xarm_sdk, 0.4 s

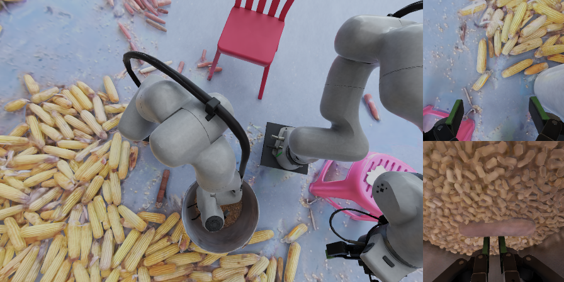R 278 -57 53, -23 -17 -96, 84 -54 -11, 16. L 348 386 503, 45 -1 -89, 0 -100 1, 91. Camera 212 -40 1145, -20 -4 -98, -21 98 0
right.set_servo_cartesian([277.8, -57.5, 53.2, -173.7, 15.4, 58.9])
right.set_gripper_position(153)
left.set_servo_cartesian([347.9, 386.3, 503.0, 179.1, -27.0, 0.4])
left.set_gripper_position(850)

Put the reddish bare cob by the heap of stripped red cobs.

right.set_servo_cartesian([304.3, -13.2, 52.3, -172.9, 5.6, 62.9])
right.set_gripper_position(157)
